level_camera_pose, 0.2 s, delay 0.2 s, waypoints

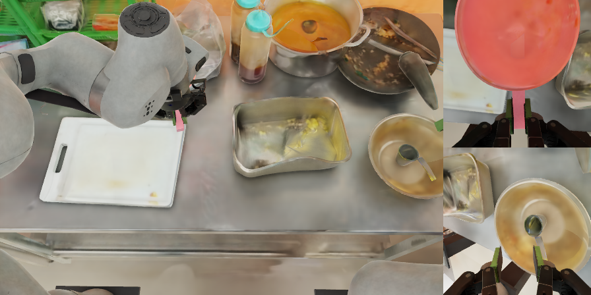R 502 750 408, -54 84 1, 84 54 6, 46. L -112 712 419, 0 99 13, 99 -2 10, 17. Camera 924, -2 90 43, 100 2 0
R625687352446584501584554506046 L472678355500599513599498510017

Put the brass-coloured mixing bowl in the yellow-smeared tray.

R650701350461592497592539509046 L472677357498599513599501511000
